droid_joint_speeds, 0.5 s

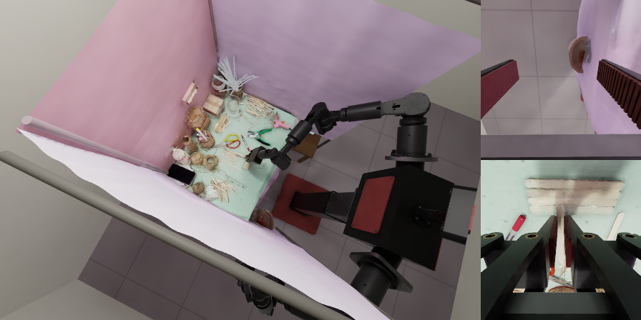R joints -35 93 -143 64 28 -82 76, 584 -42 40, 31 -1 -95, 1 100 0, 8. L joints 51 70 -96 -113 -49 143 -50, 368 478 180, -1 1 -100, 2 -100 -1, 86. Camera 531 206 1232, 7 -18 -98, -91 -42 1

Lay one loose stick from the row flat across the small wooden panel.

[-0.18, 0.06, 0.02, 0.33, -0.20, -0.22, 0.12, 1.00, 0.00, 0.00, 0.00, 0.00, 0.00, 0.00, 0.00, 0.00]
